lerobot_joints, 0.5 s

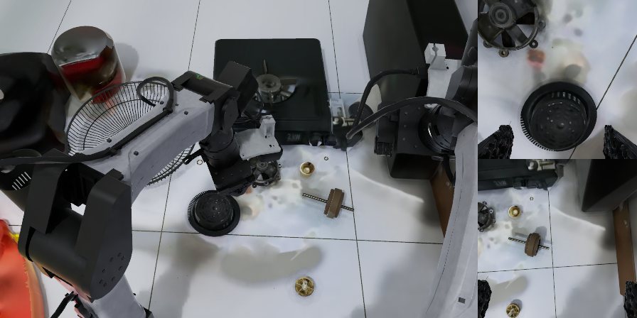R joints -13 78 100 -84 -6 -11, 279 -222 307, 48 0 -88, -1 -100 -1, 94. L joints -21 95 77 -63 7 41, 301 42 118, 9 -17 -98, -89 -45 -1, 63. Camera -96 -17 779, 55 7 -83, 12 -99 0
{"right_j1.pos": -13.1, "right_j2.pos": 77.6, "right_j3.pos": 99.8, "right_j4.pos": -84.0, "right_j5.pos": -5.9, "right_j6.pos": -11.1, "right_grip.pos": 100, "left_j1.pos": -21.2, "left_j2.pos": 94.8, "left_j3.pos": 76.5, "left_j4.pos": -62.8, "left_j5.pos": 7.0, "left_j6.pos": 40.9, "left_grip.pos": 67}

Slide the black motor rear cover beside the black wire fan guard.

{"right_j1.pos": -13.1, "right_j2.pos": 77.6, "right_j3.pos": 99.8, "right_j4.pos": -84.0, "right_j5.pos": -5.9, "right_j6.pos": -11.1, "right_grip.pos": 100, "left_j1.pos": -22.9, "left_j2.pos": 97.5, "left_j3.pos": 73.9, "left_j4.pos": -58.9, "left_j5.pos": 6.6, "left_j6.pos": 42.8, "left_grip.pos": 61}
